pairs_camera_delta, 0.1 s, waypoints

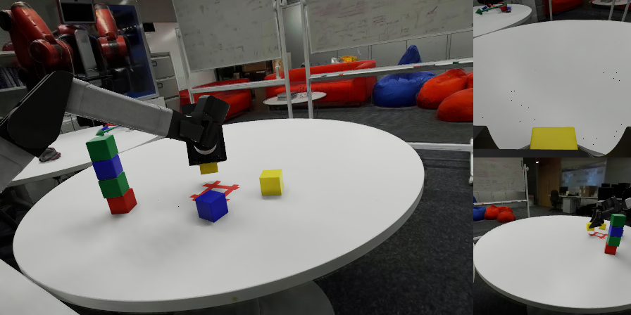R -83 13 824, -10 6 99, 99 -13 11, 47. Camera 328, -16 -93 -32

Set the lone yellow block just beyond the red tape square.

position x=+12 y=-26 z=-12 rotation rx=+4.1 ry=+9.4 rz=+0.5 grip=-45
